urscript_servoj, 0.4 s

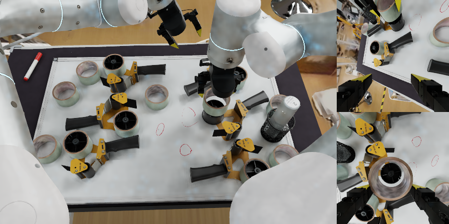R joints -126 60 -20 110 -69 45 -54, 679 -189 128, 2 -2 -100, -1 100 -2, 84. L joints 118 26 11 76 36 47 58, 888 -106 178, 0 -47 -88, -17 87 -46, 86. Camera 156 -15 894, 51 -1 -86, -2 -100 0
servoj([-2.2044, 1.0504, -0.3537, 1.9257, -1.2030, 0.7819, -0.9481]) # right
rq_move(10) # right
servoj([2.0521, 0.4522, 0.1994, 1.3238, 0.6294, 0.8164, 1.0185]) # left
rq_move(2) # left

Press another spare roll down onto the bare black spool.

servoj([-2.1940, 1.0320, -0.3727, 1.9113, -1.2119, 0.7951, -0.9456]) # right
rq_move(114) # right
rq_move(0) # left
